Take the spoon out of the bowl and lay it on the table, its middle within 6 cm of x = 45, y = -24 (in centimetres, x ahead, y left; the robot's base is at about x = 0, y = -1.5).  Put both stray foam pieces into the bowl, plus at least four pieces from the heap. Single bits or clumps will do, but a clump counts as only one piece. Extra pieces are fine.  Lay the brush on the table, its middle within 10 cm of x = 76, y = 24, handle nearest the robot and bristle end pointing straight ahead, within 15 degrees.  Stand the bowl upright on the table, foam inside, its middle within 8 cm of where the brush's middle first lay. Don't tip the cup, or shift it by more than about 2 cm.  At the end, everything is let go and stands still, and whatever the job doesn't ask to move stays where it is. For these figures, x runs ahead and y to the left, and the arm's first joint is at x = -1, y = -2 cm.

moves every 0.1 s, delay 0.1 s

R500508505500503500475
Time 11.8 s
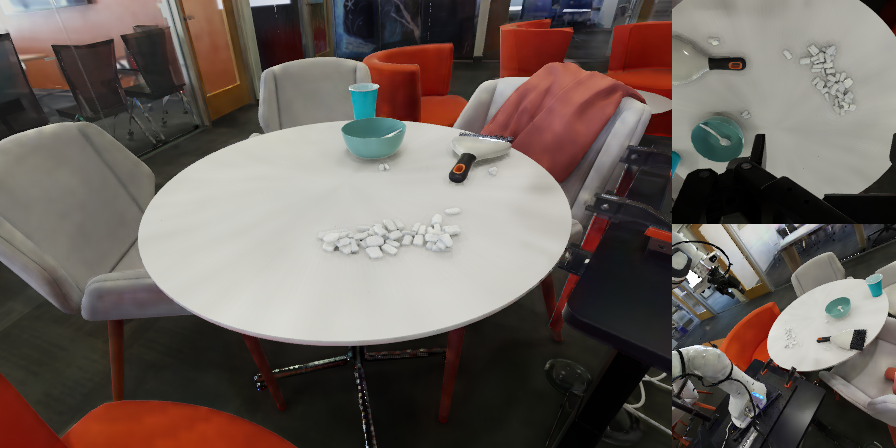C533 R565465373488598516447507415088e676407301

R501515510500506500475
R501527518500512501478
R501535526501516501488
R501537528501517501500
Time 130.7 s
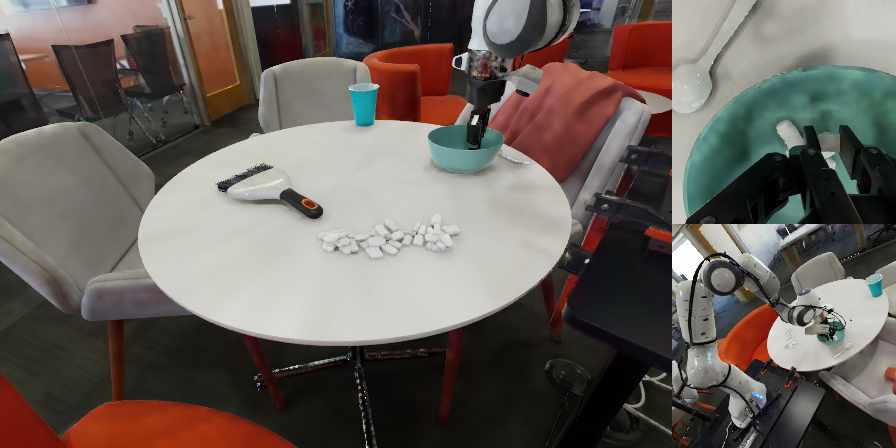C533 R579585443500600500448500414021e615426390

hold
hold
hold
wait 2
R500499499500500500515
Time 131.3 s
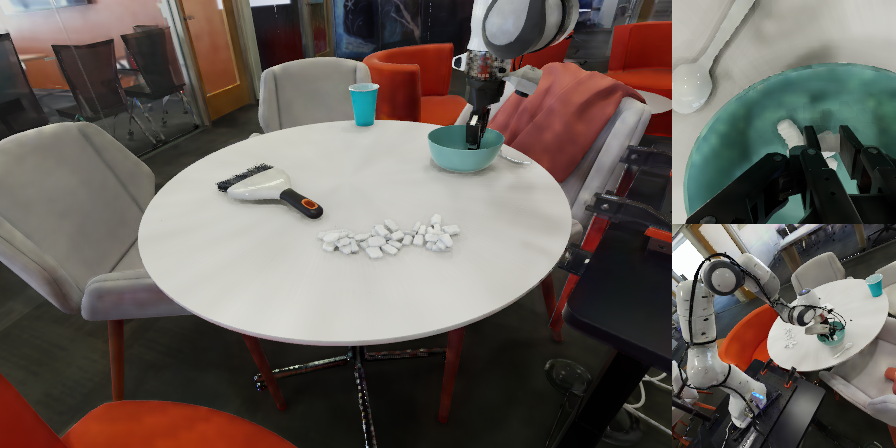C533 R578585443500600500448500415021e615427390

R500499499500500500515
R500498499500500500515
R500497499500500500508
R500488499
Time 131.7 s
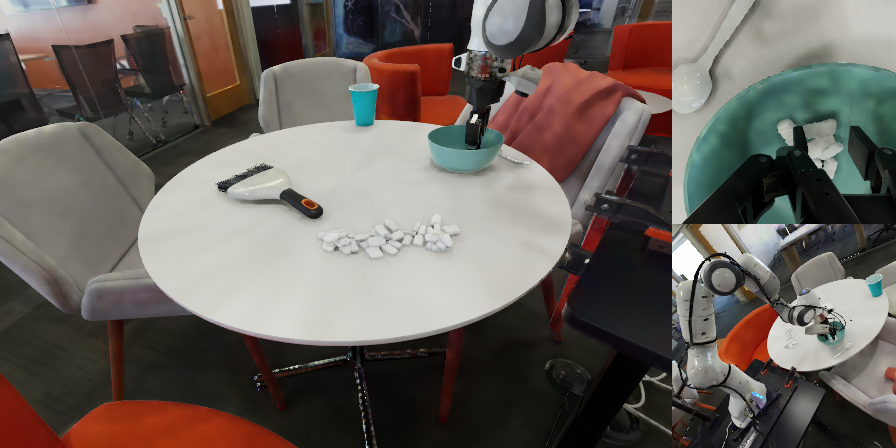C533 R578585443500600500448500415037e615426390

R500478499500501500500
R493460490500507500500
R487444479499513500500
R483444463498515500500
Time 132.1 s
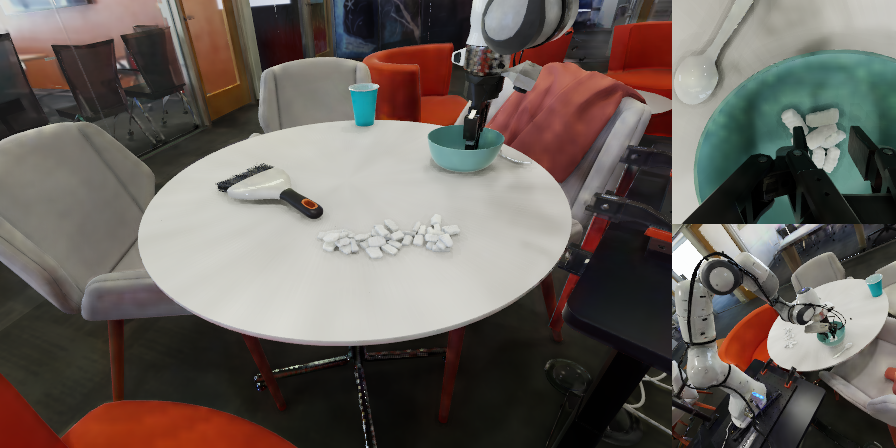C533 R577581445500600502445501417037e615424388

R483448451497515499500
R486457445497515499500
R494469453497511498500
R496476453497511498500
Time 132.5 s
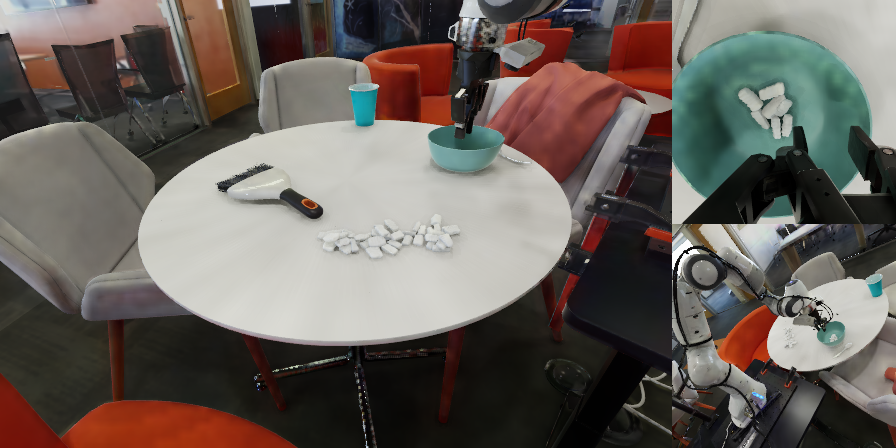C533 R568569436498600502433500426037e614415379

R497481453497512498500
R495482449497514498500
R497484457498511498500
R496485456499511498500
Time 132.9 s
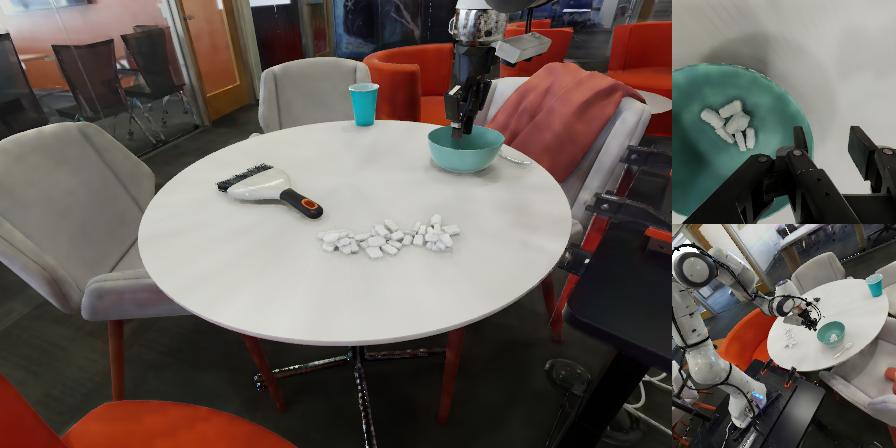C533 R563566425499600501425500434037e612411372

R495487454499512499500
R493489450499513499500
R496490458499511500500
R495492458500511500500
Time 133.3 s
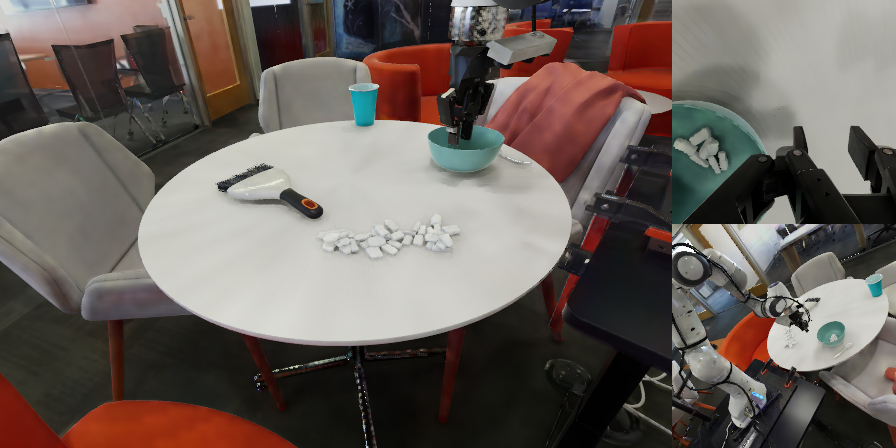C533 R558565413500600500418500443037e609409366

R495494458500512500500
R494495453500513500500
R496495460500511500500
R495496459500511500500
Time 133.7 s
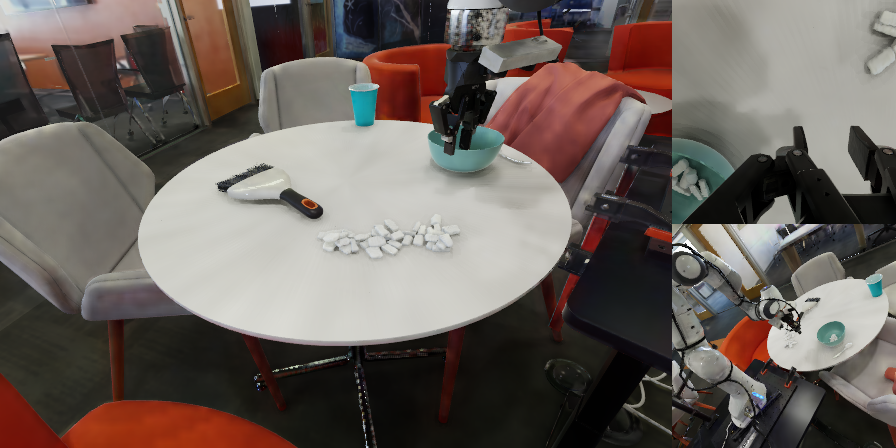C533 R554565402500600500412500452037e607408361

R495498459499512500500
R493500455499513500500
R496499462499511500500
R496502461500511500500
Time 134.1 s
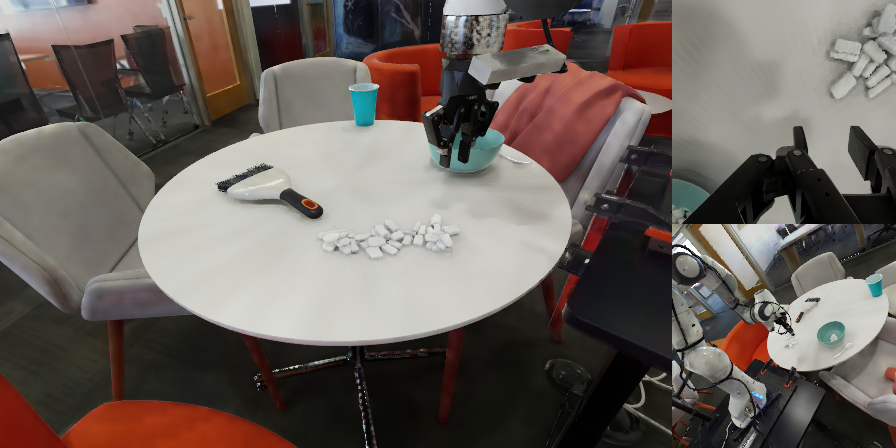C533 R549566391500600500407500462037e603407357

R495505461500512500500
R494507458500513500500
R496508465500511500500
R497510469499509500500
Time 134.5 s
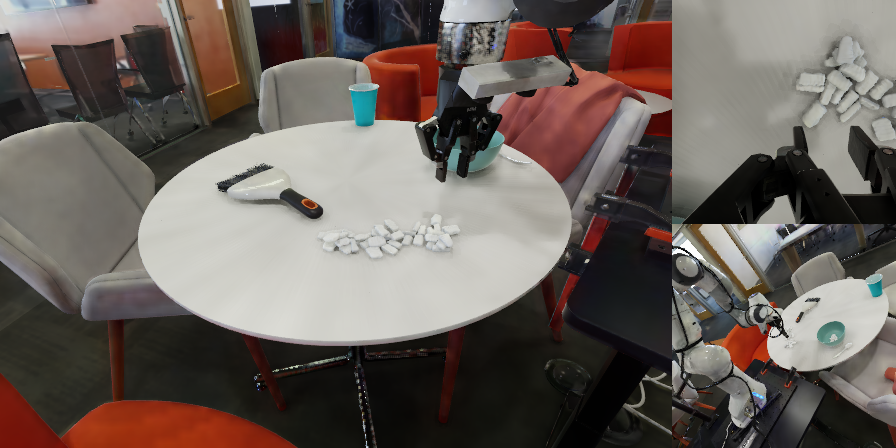C533 R545567380500600500404500473037e600407352

R499511475499508499500
R500511479499508499500
R499510481500507499500
R500508487500505499500
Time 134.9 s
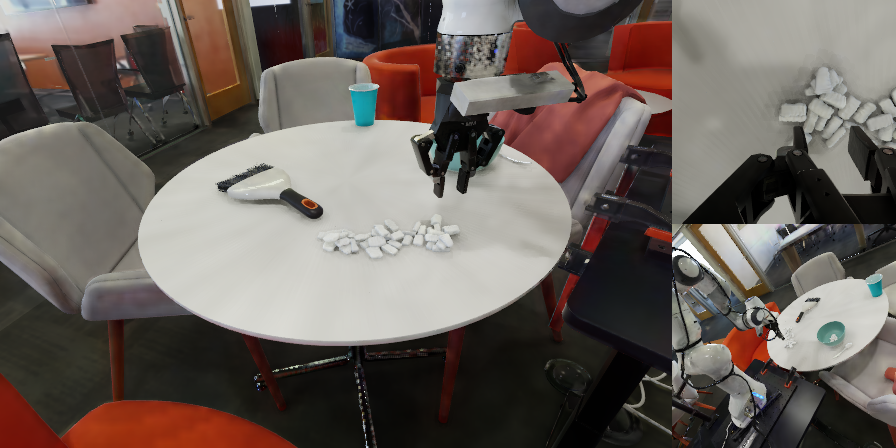C533 R542570372500600500402500481037e597409348

R500507489
R500507491
R500507492
R499508492
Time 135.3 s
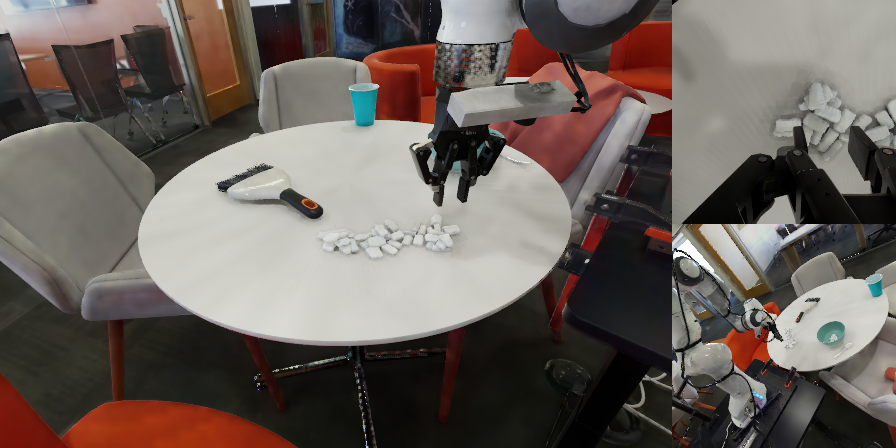C533 R541571369500600500401500483037e595409347

R500507494
R500508494
R500509495
R500507496
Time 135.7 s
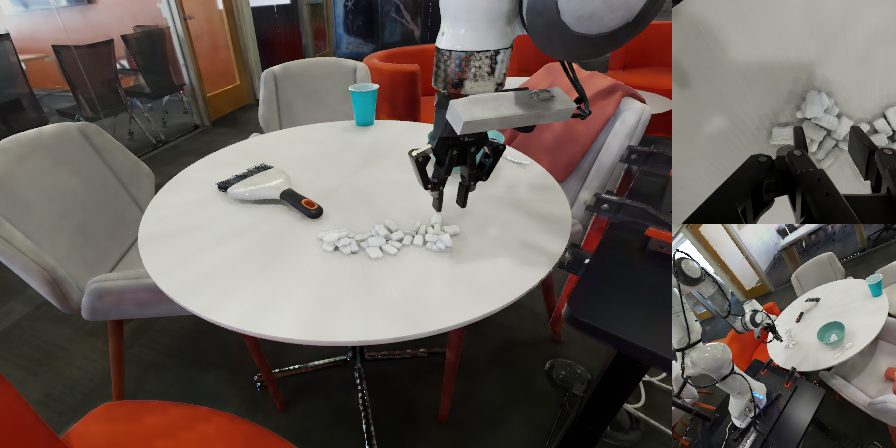C533 R541573367500600501401500483037e593410346

R500506497
R501504498
R501503498
R502502498
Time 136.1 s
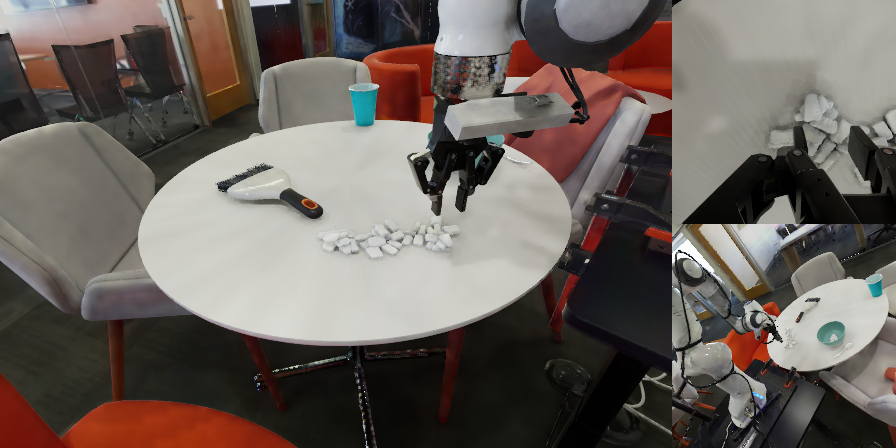C533 R540574367500600501401500484037e592411346

R502502498
R502502498
R501501498
hold
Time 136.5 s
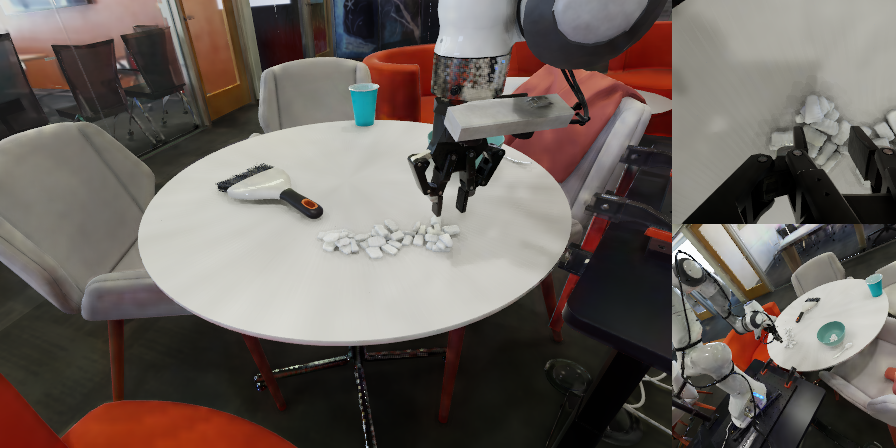C533 R541574366500600500401500484037e592411346

hold
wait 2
R501509498500502500500
R502518497500505500500
R502525497500507500500
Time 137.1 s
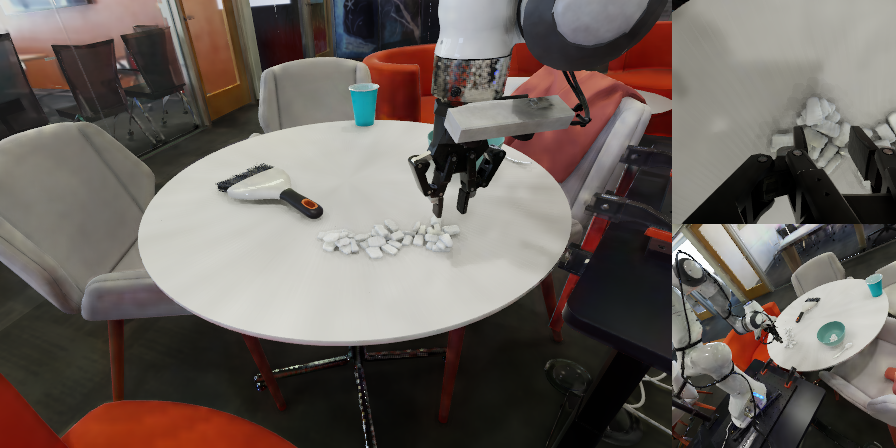C533 R541575366501600500401501485037e591412346

R501527497500508501500
R499525498500508501500
R497518499500506501500
R496514499500504500500
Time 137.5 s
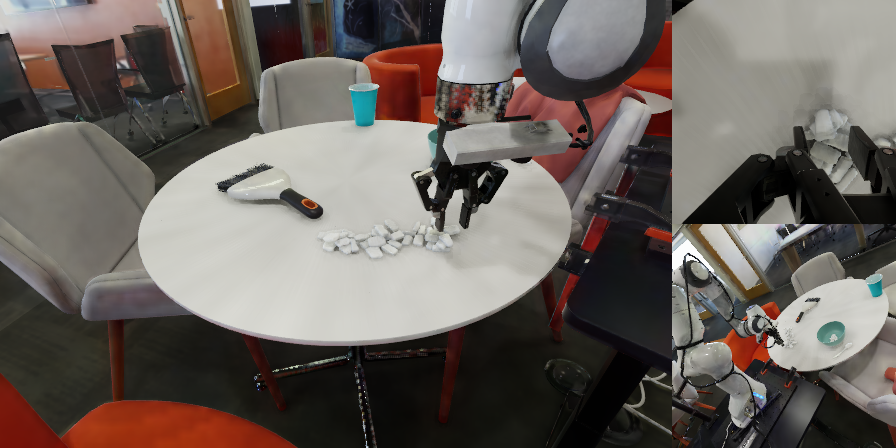C533 R542581365501600500400501492037e586416347

R496511499
R496510499
R497508499
R497508499
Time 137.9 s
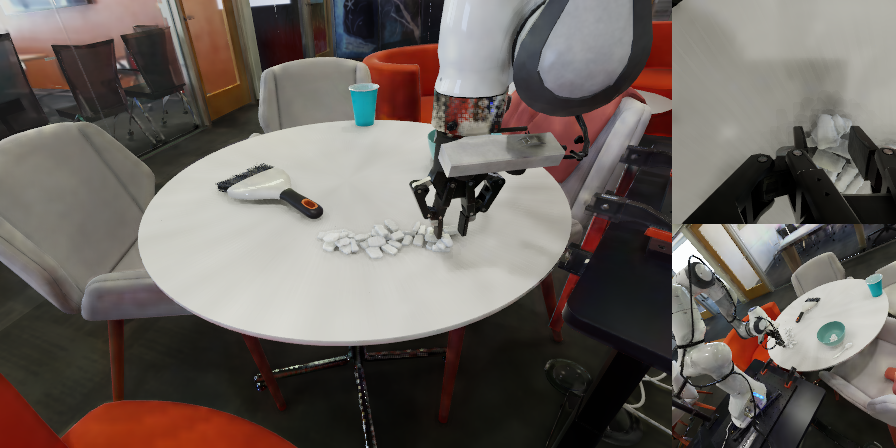C533 R542585366501600500400501493037e584419347

R497509498
R497508498
R498508498
R498506499
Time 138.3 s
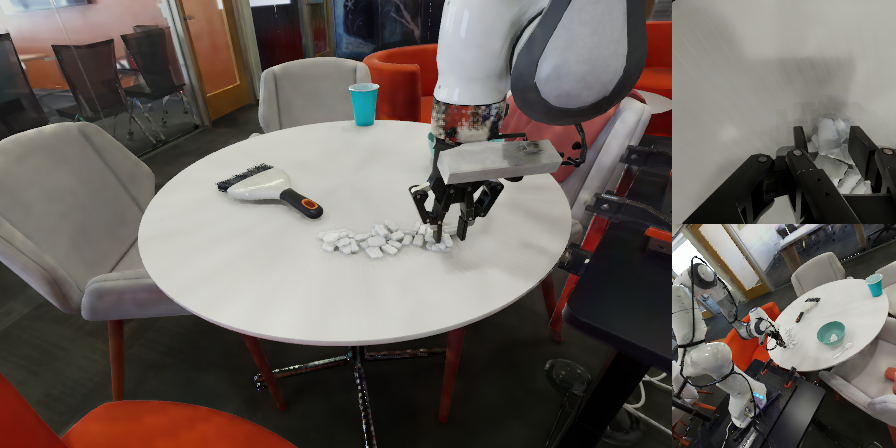C533 R542587366501600500400501493037e582421348

R498504499
R498502499
R497501499
R498500499
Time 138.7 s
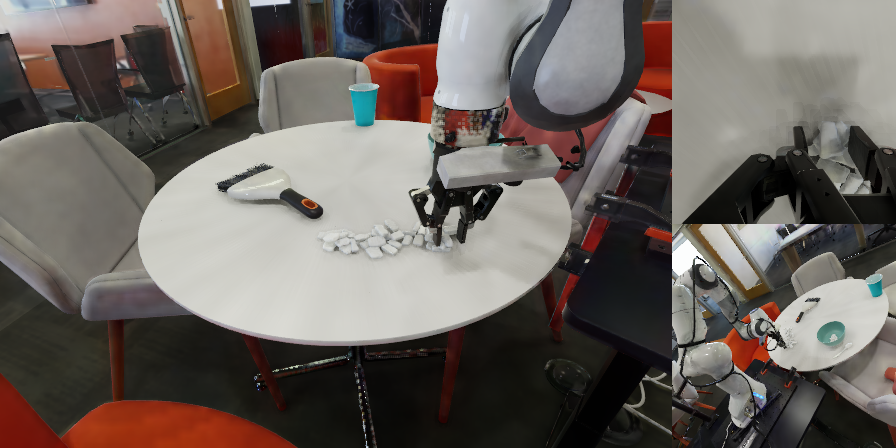C533 R542588366501600500400501493037e581422348

R498500499
hold
hold
hold
